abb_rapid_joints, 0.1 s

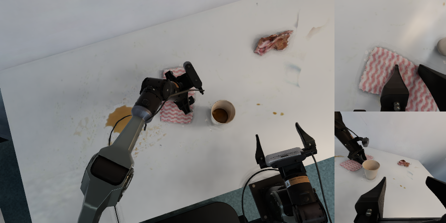R joints -4 1 0 -11 24 -10, 172 -318 155, 93 -13 -33, -3 -96 29, 100. L joints -42 143 -119 -25 49 51, 386 -140 20, 7 -49 -87, -99 -15 1, 45. Camera 108 12 1010, 24 -7 -97, -28 -96 0
T_ROB_R: MoveAbsJ [-3.8,0.7,0.2,-10.8,23.5,-9.9], vmax, fine, tool0;
T_ROB_R: g_MoveTo 99.8;
T_ROB_L: MoveAbsJ [-42.4,143.2,-119.5,-25.2,49.3,50.6], vmax, fine, tool0;
T_ROB_L: g_MoveTo 45.0;

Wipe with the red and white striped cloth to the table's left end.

T_ROB_L: MoveAbsJ [-42.4,144.1,-119.7,-24.7,50.1,50.3], vmax, fine, tool0;
T_ROB_L: g_MoveTo 44.1;
